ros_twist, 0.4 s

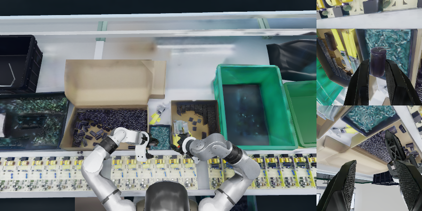R 262 -46 213, 38 46 -81, -76 65 1, 45. L 274 42 110, 5 -51 -86, 17 85 -50, 17. Camera 78 21 1006, 39 0 -92, -1 -100 -1

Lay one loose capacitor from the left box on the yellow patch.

right_twist: {linear: {x: -0.077, y: 0.017, z: -0.014}, angular: {x: -0.28, y: -0.16, z: 0.30}}
right_gripper: {position: 0.046}
left_twist: {linear: {x: -0.039, y: -0.045, z: 0.020}, angular: {x: -0.31, y: 0.00, z: -0.40}}
left_gripper: {position: 0.012}
